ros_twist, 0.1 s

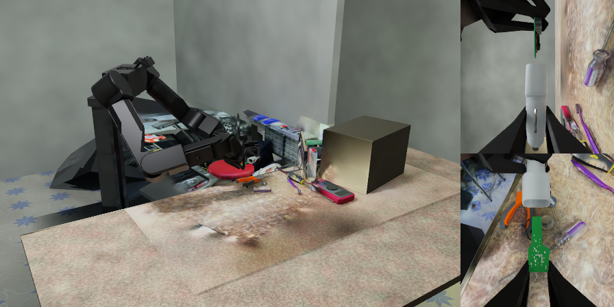R 520 -148 116, 32 44 -84, 86 -51 6, 19. L 583 -42 120, 34 -94 4, 6 -2 -100, 18. Camera 642 -1830 793, -9 93 -34, 100 10 0

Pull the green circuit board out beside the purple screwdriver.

right_twist: {linear: {x: 0.001, y: 0.005, z: 0.002}, angular: {x: 0.00, y: 0.00, z: 0.00}}
right_gripper: {position: 0.000}
left_twist: {linear: {x: -0.003, y: 0.004, z: -0.001}, angular: {x: 0.00, y: 0.00, z: 0.00}}
left_gripper: {position: 0.012}
